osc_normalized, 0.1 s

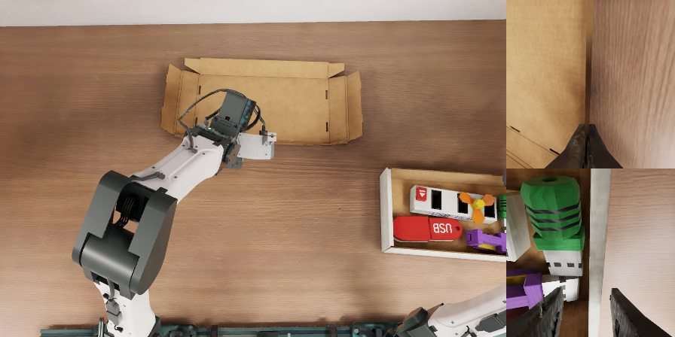R 215 -533 65, -5 4 -100, -9 -100 -3, 35. L 421 92 33, 45 0 -89, -89 5 -45, 3. Camera 33 30 886, 35 1 -94, -1 -100 -1

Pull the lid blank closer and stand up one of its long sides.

[0.007, -0.001, 0.043, -0.013, -0.016, 0.006, 0.25, -0.024, 0.015, 0.002, 0.000, 0.031, -0.006, 1.00]
